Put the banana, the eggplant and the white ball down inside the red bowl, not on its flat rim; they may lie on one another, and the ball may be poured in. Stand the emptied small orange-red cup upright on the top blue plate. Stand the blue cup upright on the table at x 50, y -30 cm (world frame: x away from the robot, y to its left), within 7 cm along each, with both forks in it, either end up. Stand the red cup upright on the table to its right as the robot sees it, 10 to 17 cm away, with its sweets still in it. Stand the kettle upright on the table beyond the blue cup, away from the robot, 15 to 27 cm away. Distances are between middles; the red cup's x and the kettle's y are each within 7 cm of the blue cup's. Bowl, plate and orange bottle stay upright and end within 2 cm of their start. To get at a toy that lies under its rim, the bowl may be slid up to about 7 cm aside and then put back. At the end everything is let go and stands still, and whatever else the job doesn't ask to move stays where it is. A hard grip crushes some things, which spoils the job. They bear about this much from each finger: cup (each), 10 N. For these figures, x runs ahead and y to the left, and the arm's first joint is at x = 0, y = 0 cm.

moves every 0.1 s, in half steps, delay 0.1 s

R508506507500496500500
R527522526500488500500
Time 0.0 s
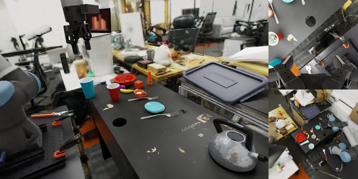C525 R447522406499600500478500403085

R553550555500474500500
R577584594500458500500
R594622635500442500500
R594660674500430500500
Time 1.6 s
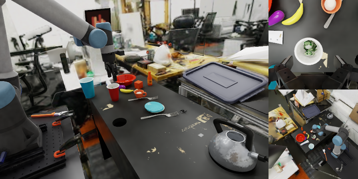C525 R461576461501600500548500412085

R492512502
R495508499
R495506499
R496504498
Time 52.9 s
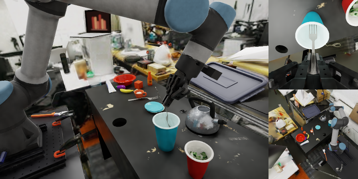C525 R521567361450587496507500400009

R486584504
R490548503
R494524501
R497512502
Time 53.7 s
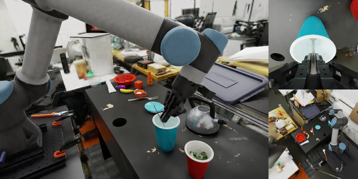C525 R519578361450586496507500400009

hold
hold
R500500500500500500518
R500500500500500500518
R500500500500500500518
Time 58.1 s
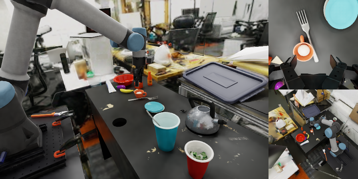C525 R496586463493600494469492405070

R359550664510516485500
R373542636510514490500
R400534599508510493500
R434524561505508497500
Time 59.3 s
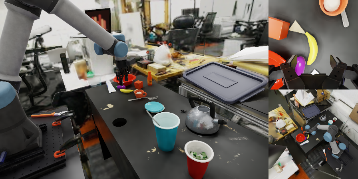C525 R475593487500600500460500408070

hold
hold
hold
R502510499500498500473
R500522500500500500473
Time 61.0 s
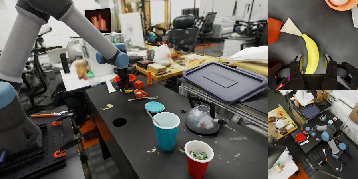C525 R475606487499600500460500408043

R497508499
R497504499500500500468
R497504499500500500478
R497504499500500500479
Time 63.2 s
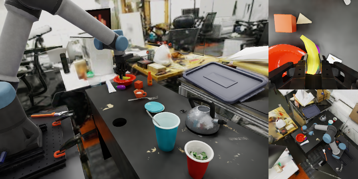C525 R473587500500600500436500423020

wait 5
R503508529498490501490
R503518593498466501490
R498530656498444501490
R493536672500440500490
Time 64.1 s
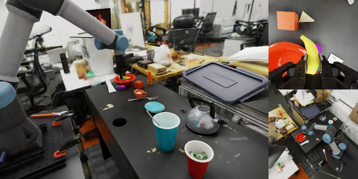C525 R473588504500600500440500420020

R492530638500452500490
R491522593500468500490
R495514551500482500490
R496508525498492501490
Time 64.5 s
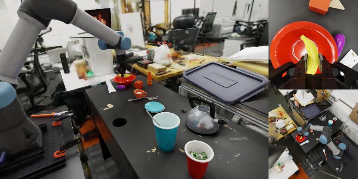C525 R472591521500600500458500409020

R498506513
R499504505
R499504503
hold
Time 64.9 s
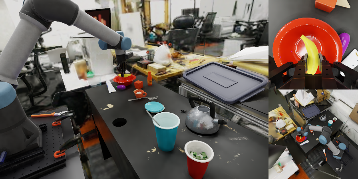C525 R472592523500600500460500408020

hold
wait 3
R501512497
R501524497
R501530497
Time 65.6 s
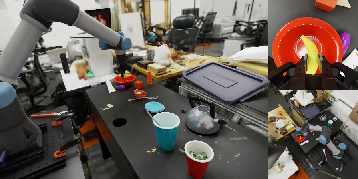C525 R472592523500600500460499408020

R501538497
R501542497
R501540497
R501542497
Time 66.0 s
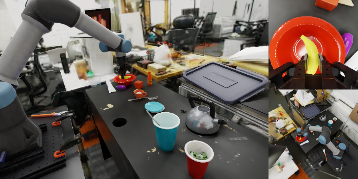C525 R472597523500600500460500408020

R501544497
R501542497
R501538497
R501532497
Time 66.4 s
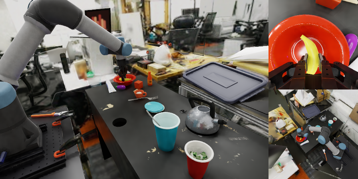C525 R472601523500600500460500408020

R501524497500500500514
R501516497500500500511
R501512497500500500511
R501508497500500500511
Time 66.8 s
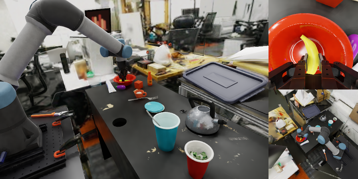C525 R472604523500600500460500408021

R501482497500500500510
R501456497
R499442498
R500434500
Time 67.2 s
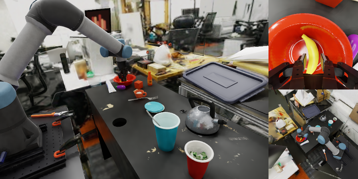C525 R472602523499600499460499408031

R501446502
R501458502
R502472503
R504478502
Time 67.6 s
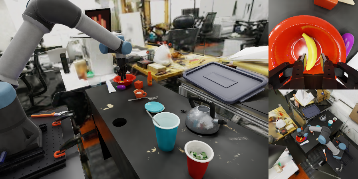C525 R472598522499600499460499408031

R504482502
R504484502
R504486502
R502490503
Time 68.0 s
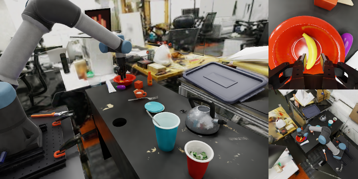C525 R472596522499600499460499408031

R501494502
hold
hold
hold
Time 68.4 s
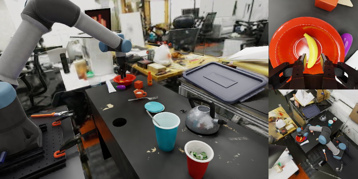C525 R472595523500600500460500408031

hold
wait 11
R504504511500500500479
R509504523500500500479
R513502534500500500479
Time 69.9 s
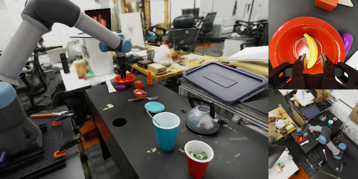C525 R472595523500600500460500408031

R512500532
R514502536500500500489
R513504539
R515506542
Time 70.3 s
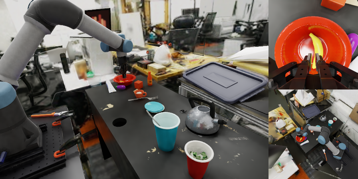C525 R474596527500600500461500408010

R512504537
R512512532
R511518531
R511526531
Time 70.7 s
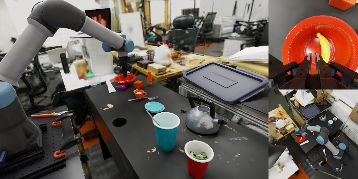C525 R475597531500600500461500408010

R508520526
R510512529
R512504532
R515498538
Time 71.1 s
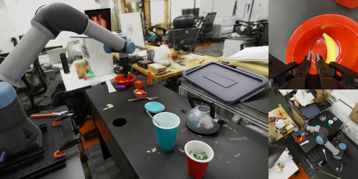C525 R476600534500600500461500408010

R515496542
R516494544
R517494546
R517492546
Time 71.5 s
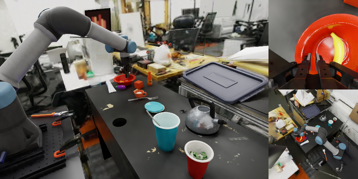C525 R478600539500600500461500408010

R517492546
R517492546
R517492546
R517492546
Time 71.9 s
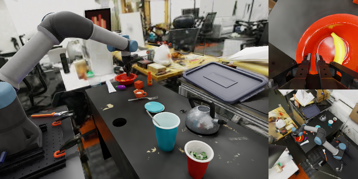C525 R481599544500600500461500408010

R517492546
R517492546
R517492546
R513494534
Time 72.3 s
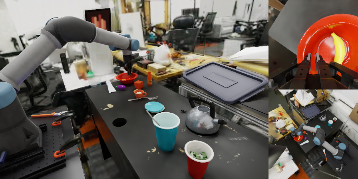C525 R483599549500600500461500408010

R510496525
R503476510
R498456501
R491434477500506500540
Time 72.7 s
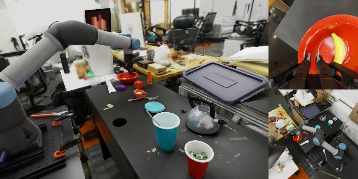C525 R484598552500600500461500408010

R485412458500512500540
R479404436502518499540
R474400418502522499540
R480422433502520499540
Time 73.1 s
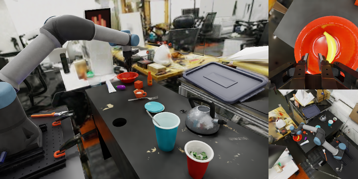C525 R482590548499600499457499410028

R486444452502514499534
R493462472502508499521
R496476486502504499520
R500482493502502499513
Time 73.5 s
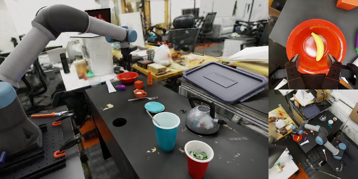C525 R480584541499600499451499413066

R501486497
R502488499
R503492501
R501496502
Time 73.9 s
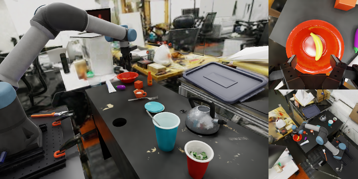C525 R480582540500600500451500413070

hold
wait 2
R500504493
R498510473500504500500
R494520441500506500500
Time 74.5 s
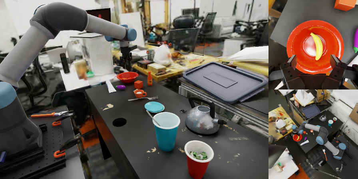C525 R480582540500600500451500413070

R486530404500510500500
R475540369498514501500
R462546342498516501500
R450550326498518501500
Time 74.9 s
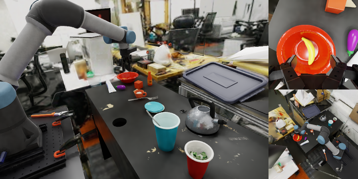C525 R478585528500600500447500415070

R440548324500516500500
R439544339500514500500
R448534373500512500500
R462524414500508500500
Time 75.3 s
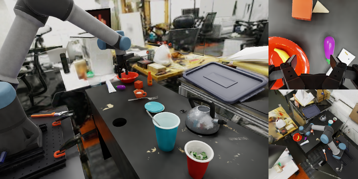C525 R473590510500600500442500419070

R477514449
R487508473
R494504485
R496504493
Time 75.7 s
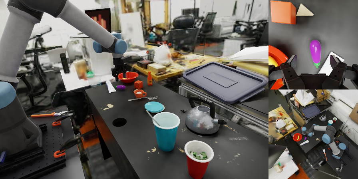C525 R469592503500600500440500420070

R497502495
R498502497
hold
hold
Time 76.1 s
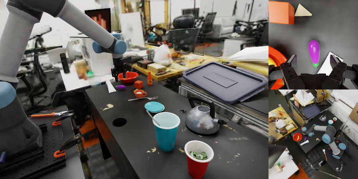C525 R469592502500600500440500420070

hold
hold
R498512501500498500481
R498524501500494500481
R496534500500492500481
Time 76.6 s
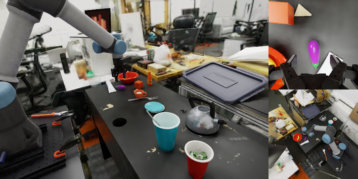C525 R469593502500600500440500420070

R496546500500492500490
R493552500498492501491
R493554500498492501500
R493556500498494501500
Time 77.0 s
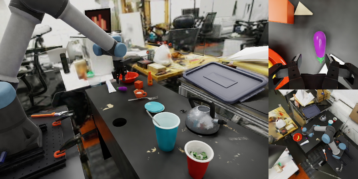C525 R469597502500600500442500418051

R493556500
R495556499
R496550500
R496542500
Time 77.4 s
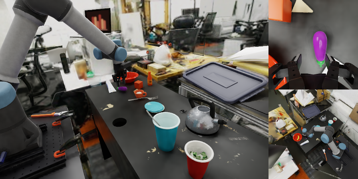C525 R468603502500600500443500418051

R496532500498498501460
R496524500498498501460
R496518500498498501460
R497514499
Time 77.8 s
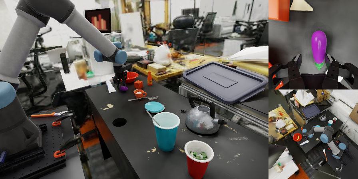C525 R468606502500600500444500417040

R497510499500498500460
R497508499500500500475
R497508499500500500478
R496506498498500501478
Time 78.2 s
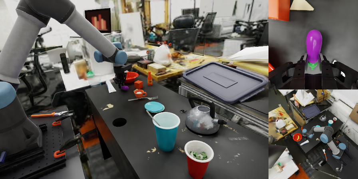C525 R468606502500600501444501417022

R495476496498500501478
R495446496
R496416498498484501490
R497392499500468500490
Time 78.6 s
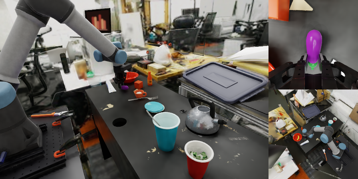C525 R468604502500600500444500417022

R499410503500468500490
R501432502500474500490
R501456502502484499490
R501474502502492499490
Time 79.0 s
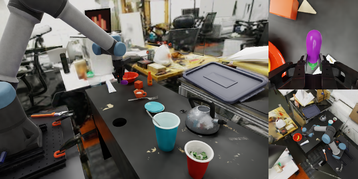C525 R467595501500600499454499411022

R502482503
R501488502
R501490502
R501494502
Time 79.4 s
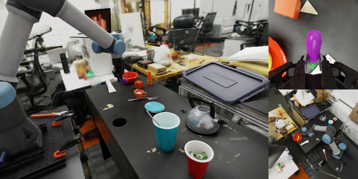C525 R468592502500600500456500410022

hold
hold
hold
hold
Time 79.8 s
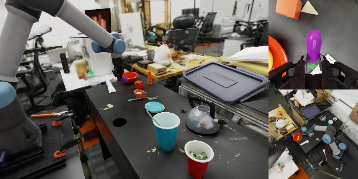C525 R468591502500600500456500410022

hold
R503502510
R514500536500496500490
R525500576498490501490
R534502619498484501490
R539502655498478501490
R535506681498474501490
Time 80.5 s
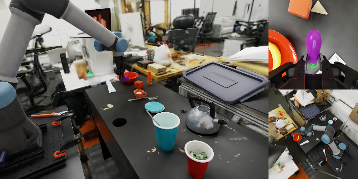C525 R471591512500600500460500408022

R527508687498472501490
R516512680498472501490
R508514657498476501490
R500514620498482501490
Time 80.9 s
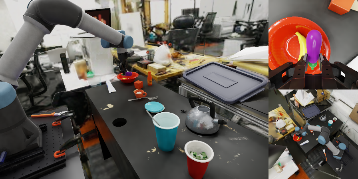C525 R475590534500600500470500404022

R497514578498488501490
R495512544498492501490
R496512521
R496510509
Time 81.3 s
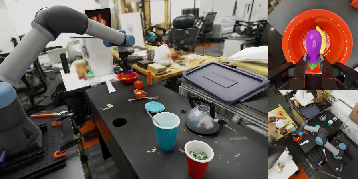C525 R475591544500600500475500403022

R497510502
R496510500
R497510499
R497508499
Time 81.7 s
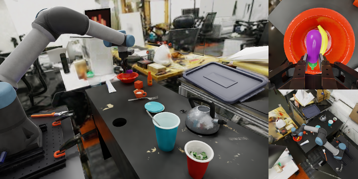C525 R475591544500600500476500403022

R499504498
hold
hold
hold
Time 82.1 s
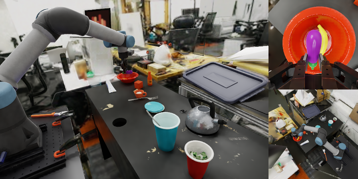C525 R475592544500600499476499403022

R502512499
R502524499
R502524499
R502530499
R500534500
R500532500
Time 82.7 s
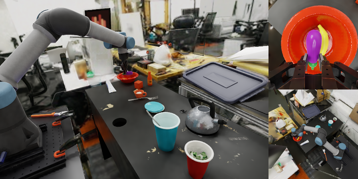C525 R475595544500600500476499403022

R500530500
R501526497
R501520497500500500514
R501514497500500500511
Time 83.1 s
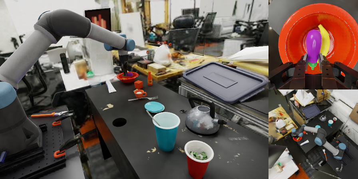C525 R475598544500600500476499403022

R500510500500500500511
R500506500500500500511
R500480500500500500510
R502456499
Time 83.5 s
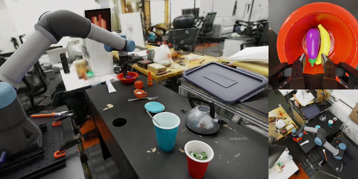C525 R475599544500600499476499403033

R502442499
R503434501
R503444501
R504456502
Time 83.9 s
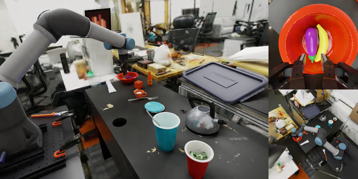C525 R474595544499600499476499403033

R504468502
R504476502
R504480502
R504482502
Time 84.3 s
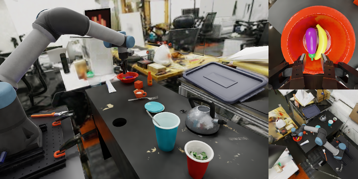C525 R474593544499600499476499403033

R504484502
R503488501
R501492502
hold
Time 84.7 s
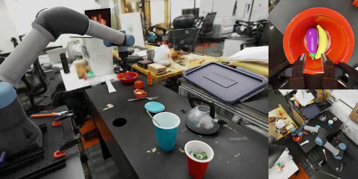C525 R475591544500600499476499403033

hold
hold
R500504500
R500504500
R500504500
R499504498
R499504498
R499504498
R499504498
R499504498
R499504498
R499504498
R499504498
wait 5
R501502490500500500477
